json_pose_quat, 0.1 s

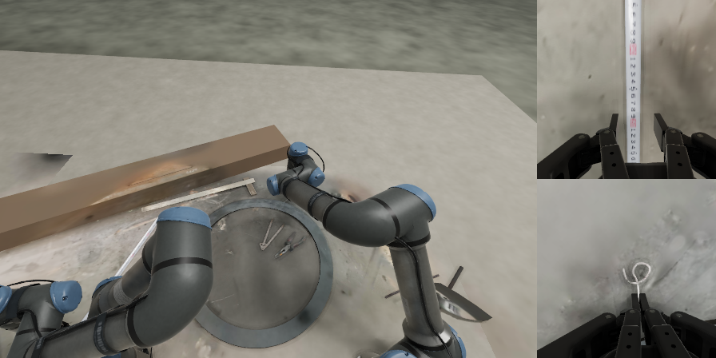R 707 -139 14, 0 0 -100, -70 -71 0, 3. L 84 589 51, 0 0 -100, -26 -97 0, 40. Camera -44 -27 977, 66 0 -75, 4 -100 3
{"right": {"position": [0.707, -0.139, 0.014], "rotation": [0.001, 0.925, -0.379, -0.001], "gripper": 0.003}, "left": {"position": [0.084, 0.589, 0.051], "rotation": [0.002, 0.991, -0.132, 0.000], "gripper": 0.040}}

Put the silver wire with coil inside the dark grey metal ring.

{"right": {"position": [0.706, -0.139, 0.026], "gripper": 0.000}, "left": {"rotation": [0.002, 0.991, -0.131, 0.000]}}
